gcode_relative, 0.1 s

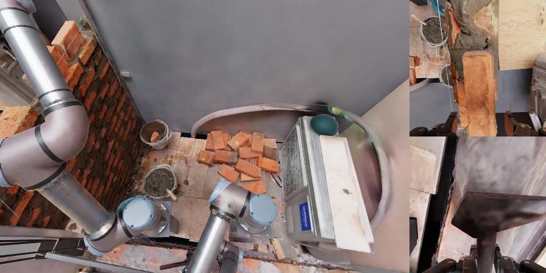R -214 110 193, -11 41 -91, -99 -16 5, 24. L 556 660 1119, 25 -1 -97, 17 99 3, 66. Camera -108 -19 1615, 49 0 -87, -2 -100 -1

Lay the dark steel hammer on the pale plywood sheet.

T1 G91 G1 X4.7 Y-1.3 Z4.3 A-1.7 B-1.0 C-0.6 S0.4
T2 G91 G1 X0.0 Y0.0 Z0.0 A0.0 B0.0 C0.0 S65.5
